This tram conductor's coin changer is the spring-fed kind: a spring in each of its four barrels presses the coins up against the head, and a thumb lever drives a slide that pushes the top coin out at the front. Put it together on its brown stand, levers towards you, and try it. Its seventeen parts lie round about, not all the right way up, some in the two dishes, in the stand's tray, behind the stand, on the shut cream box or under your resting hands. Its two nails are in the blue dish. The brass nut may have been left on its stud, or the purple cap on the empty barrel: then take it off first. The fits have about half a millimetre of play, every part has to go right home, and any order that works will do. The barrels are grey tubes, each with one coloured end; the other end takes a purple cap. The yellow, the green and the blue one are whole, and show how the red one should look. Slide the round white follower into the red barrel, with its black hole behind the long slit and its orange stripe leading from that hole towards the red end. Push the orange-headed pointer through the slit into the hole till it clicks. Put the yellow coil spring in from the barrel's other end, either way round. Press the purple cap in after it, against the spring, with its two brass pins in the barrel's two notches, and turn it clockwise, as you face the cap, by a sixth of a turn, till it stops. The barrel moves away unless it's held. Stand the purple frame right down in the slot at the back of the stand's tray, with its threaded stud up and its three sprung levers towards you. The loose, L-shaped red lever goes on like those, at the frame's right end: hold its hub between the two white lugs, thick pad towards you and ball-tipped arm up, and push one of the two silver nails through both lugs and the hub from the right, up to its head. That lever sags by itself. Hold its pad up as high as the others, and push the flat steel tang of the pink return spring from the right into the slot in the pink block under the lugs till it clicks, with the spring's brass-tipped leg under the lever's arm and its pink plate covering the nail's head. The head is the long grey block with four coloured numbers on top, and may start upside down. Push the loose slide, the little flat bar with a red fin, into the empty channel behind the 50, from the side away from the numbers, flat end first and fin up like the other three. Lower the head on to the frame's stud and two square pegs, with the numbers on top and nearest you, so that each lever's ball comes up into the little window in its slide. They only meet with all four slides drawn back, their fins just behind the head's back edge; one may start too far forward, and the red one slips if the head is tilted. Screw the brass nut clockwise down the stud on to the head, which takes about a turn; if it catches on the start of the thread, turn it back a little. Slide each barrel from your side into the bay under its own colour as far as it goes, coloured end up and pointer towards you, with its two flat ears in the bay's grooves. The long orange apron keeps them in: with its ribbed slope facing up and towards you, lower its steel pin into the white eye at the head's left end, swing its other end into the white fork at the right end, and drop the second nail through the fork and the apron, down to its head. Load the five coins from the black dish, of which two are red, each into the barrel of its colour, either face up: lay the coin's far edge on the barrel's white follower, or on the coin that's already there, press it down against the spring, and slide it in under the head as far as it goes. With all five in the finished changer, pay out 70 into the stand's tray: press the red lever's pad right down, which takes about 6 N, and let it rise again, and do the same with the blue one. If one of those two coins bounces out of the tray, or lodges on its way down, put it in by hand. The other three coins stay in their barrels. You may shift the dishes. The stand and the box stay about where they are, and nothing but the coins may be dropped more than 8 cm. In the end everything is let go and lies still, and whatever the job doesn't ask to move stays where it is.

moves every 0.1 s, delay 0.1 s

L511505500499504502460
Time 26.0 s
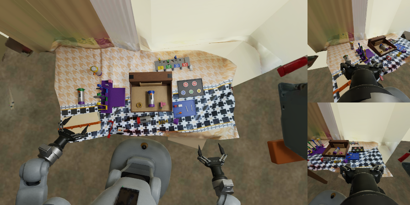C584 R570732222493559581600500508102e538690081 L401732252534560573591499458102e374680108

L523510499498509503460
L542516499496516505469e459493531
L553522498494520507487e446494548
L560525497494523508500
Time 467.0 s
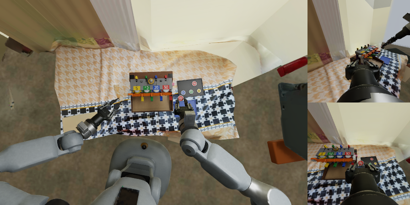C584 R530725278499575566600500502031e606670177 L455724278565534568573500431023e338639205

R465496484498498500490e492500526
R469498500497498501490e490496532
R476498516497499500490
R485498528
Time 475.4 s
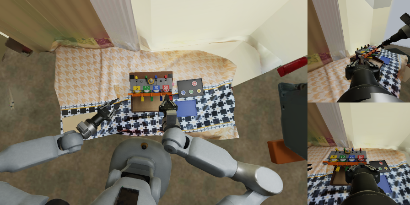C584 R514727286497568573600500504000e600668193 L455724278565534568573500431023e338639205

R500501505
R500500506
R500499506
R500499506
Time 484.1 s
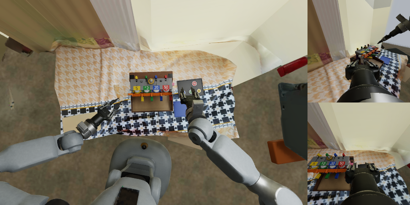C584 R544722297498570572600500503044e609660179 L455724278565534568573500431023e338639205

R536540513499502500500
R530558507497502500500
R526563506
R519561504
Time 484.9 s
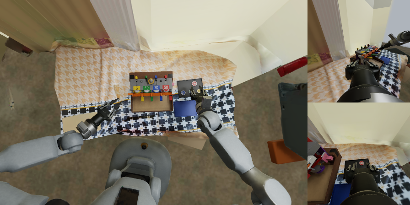C584 R561758304499570571600500501044e606669179 L455724278565534568573500431023e338639205

R506516502
R503508501
R501505499
R499503498
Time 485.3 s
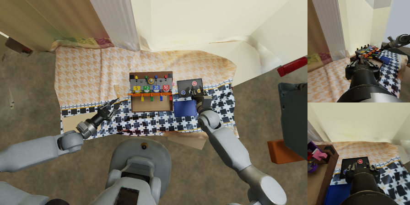C584 R563762305500570571600500501044e605671180 L455724278565534568573500431023e338639205

R499502498
R499502499
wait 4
R499505503
R499507507499501500500
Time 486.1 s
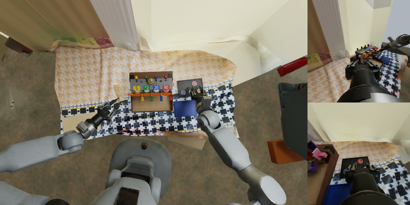C584 R563763305499570571600500501044e604672181 L455724278565534568573500431023e338639205

R499507507
R500505507
R501504505
R500503504
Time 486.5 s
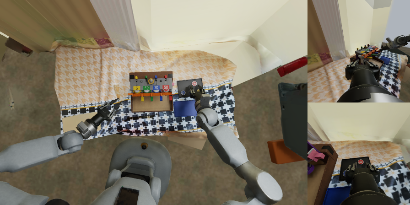C584 R562765307500571570600500500044e603673183 L455724278565534568573500431023e338639205

R500503504
R500504504
R501504504
R501503503
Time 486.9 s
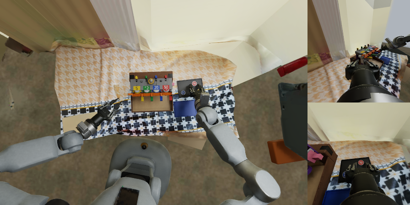C584 R562767309500571570600500500044e602674184 L455724278565534568573500431023e338639205

R500502501500500500460
R500501500500500500460
R500501500500500500466
R500501500500500500469
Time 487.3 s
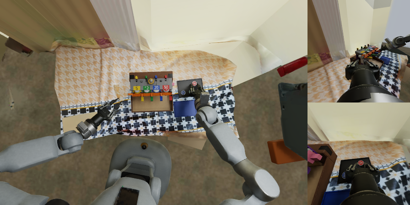C584 R562767310500571570600500500031e602674184 L455724278565534568573500431023e338639205

R500501500500500500469
R500501499500500500469
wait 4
R499488498
R498475498
R488456492
R479444486502501502490
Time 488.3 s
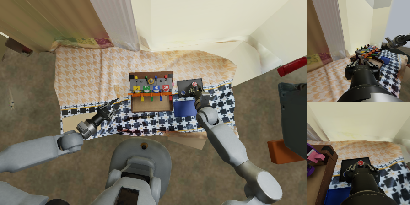C584 R561760307501572569600499499031e604672182 L455724278565534568573500431023e338639205

R469439480502500503490e511490479
R468438478502499502490e509491481
R465441477502499503490
R465444476502499503490
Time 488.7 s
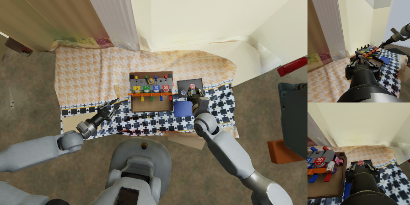C584 R550738296499572570600503498031e607668177 L455724278565534568573500431023e338639205

R462453480502499502490
R460463483501499502490
R451479482499498502490
R448489482498498502490
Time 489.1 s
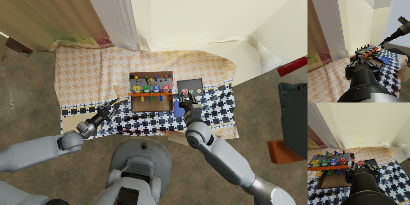C584 R535725288498572569600505498031e607667178 L455724278565534568573500431023e338639205

R451495481497497501490
R460497481496497499490
R469497496495496497490
R475496511495496496490
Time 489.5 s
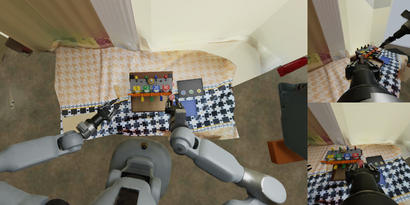C584 R518725280496577563600504502031e601670188 L455724278565534568573500431023e338639205

R488495517497498496490
R493497516498498497490e493483524
R498498509e498483514
R501496506
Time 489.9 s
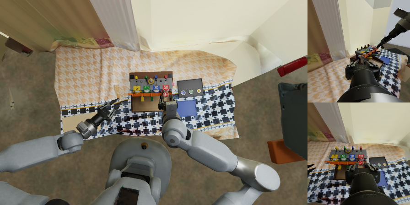C584 R514724285498580560600499505031e597668198 L455724278565534568573500431023e338639205

R501499501
hold
R500498501
R500498501
R501498501
R501498501
R500498502
R500498502
R501498501
R500498501
R500498501
R501501504
R501503506502501501490
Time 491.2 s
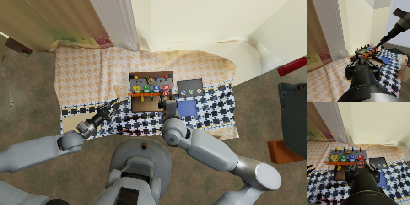C584 R514724286498580560600499505031e597667199 L455724278565534568573500431023e338639205

R501505506
R500506503e501490503
R501503505503500500490e502488503
R501500507506500499490
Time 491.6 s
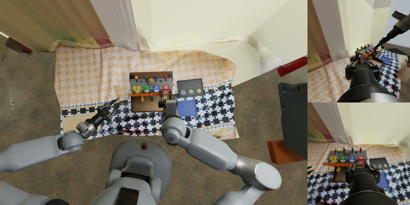C584 R514726288497577563600500504031e597666199 L455724278565534568573500431023e338639205

R501501504504500500490
R500500504505500500490
R501499505508500500490
R500499504507500500490
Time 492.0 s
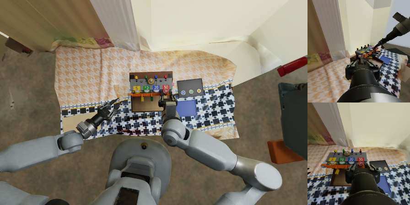C584 R514726290497571570600500504031e598666198 L455724278565534568573500431023e338639205

R500499502
hold
hold
hold
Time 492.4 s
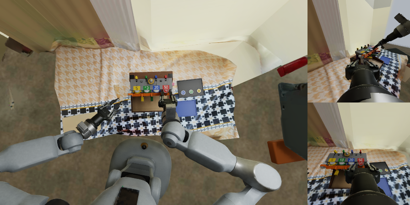C584 R514726291498570572600499504031e598667197 L455724278565534568573500431023e338639205

hold
R500499501500500501514
R500499501500500501507
R500499500500500500505
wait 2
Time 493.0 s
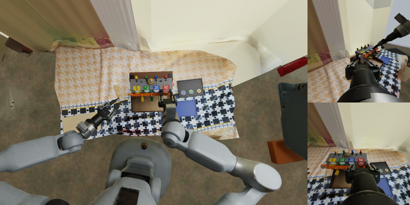C584 R514726291497570572600500504038e598667197 L455724278565534568573500431023e338639205

hold
R501499494
R501499490
R500500490
R500501491
R500501491
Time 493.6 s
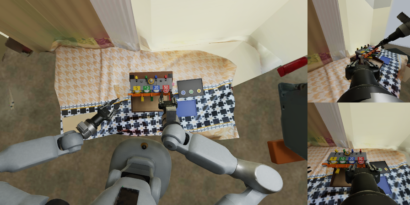C584 R514726288497569572600500504038e599667195 L455724278565534568573500431023e338639205

R500501492
R500501493
R500501493
R500502496500500499462
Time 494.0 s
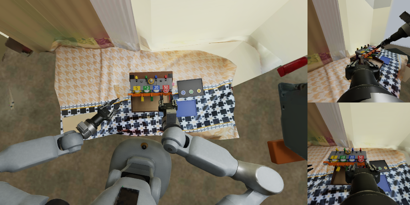C584 R514726285497569572600500504038e600667194 L455724278565534568573500431023e338639205

R500502499500500499462
R500502500499500500473
R500502500499500500492
R500502502
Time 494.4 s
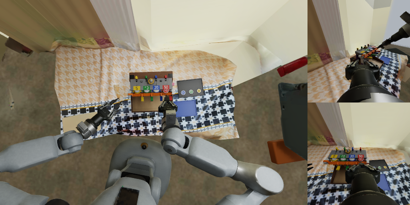C584 R514726284498570571600499504000e600667194 L455724278565534568573500431023e338639205

R500501503
R500501503
hold
hold
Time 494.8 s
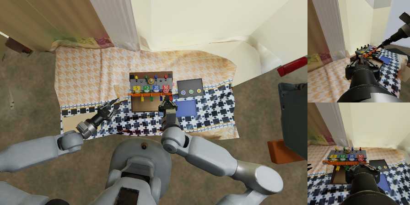C584 R514727285498570571600499504000e599667195 L455724278565534568573500431023e338639205

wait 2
R499499502
R499499504
R500499506
R501499506
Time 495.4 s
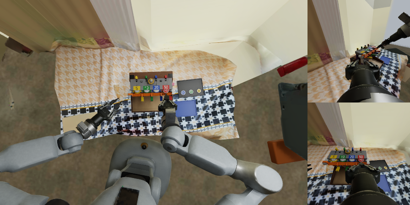C584 R514727286498570571600499504000e599667195 L455724278565534568573500431023e338639205

R500499505
R500499505
R501499506
R501499505
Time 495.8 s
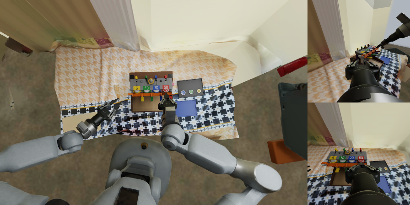C584 R514727288498570571600499504000e599667196 L455724278565534568573500431023e338639205

R501499503
R500499501
R500498501
R500498501
R500498501
R500499501
R500499501
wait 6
R501493493
R501487485
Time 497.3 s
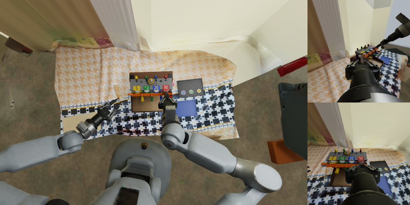C584 R515726288498570571600499504000e599666195 L455724278565534568573500431023e338639205

R508487484500500500539
R515490488499500500539
R536495497499501500531
R550499505500501501512
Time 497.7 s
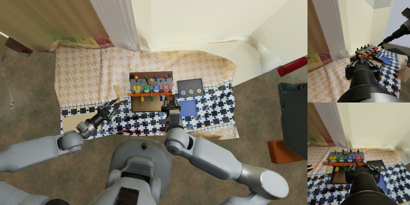C584 R521721285497570571600500504036e604663188 L455724278565534568573500431023e338639205

R563502508
R565502508499503499500
R560503507499504499500e510492466
R551505506e507495472
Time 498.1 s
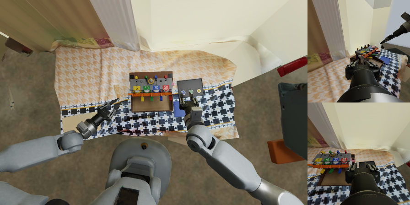C584 R545721289499570572600500501037e610657174 L455724278565534568573500431023e338639205

R542525503
R539542503499502500500
R532560499497502500500
R528566498497502500500
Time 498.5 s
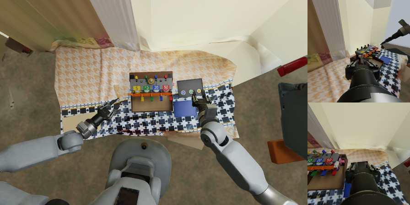C584 R560733293500569572600500500037e612659168 L455724278565534568573500431023e338639205

R522563497497501500500
R519558496e494521501
R515547497e494520501
R512539497
